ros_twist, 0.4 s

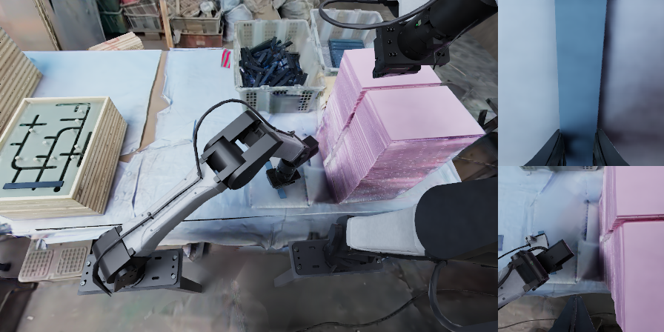R 275 -276 499, 44 0 -90, 0 -100 0, 0. L 281 -162 14, 4 4 -100, 31 -95 -2, 22. Camera -74 0 768, 50 -7 -86, -7 -100 4

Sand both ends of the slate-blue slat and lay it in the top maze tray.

right_twist: {linear: {x: 0.000, y: 0.000, z: 0.000}, angular: {x: 0.00, y: 0.00, z: 0.00}}
right_gripper: {position: 0.000}
left_twist: {linear: {x: 0.005, y: 0.022, z: 0.061}, angular: {x: -0.07, y: 0.09, z: -0.14}}
left_gripper: {position: 0.000}
